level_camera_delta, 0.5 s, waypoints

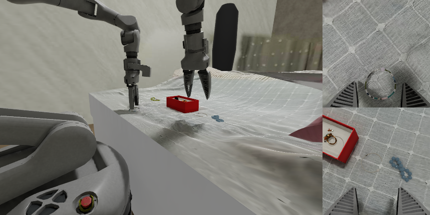R 154 107 649, 17 96 23, 81 0 -58, 73. L -144 189 819, 0 100 0, -12 0 -99, 77. Camera 221, 0 24 97, 100 0 0

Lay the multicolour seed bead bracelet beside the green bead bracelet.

R500500500500500500501 L495516497500499501501
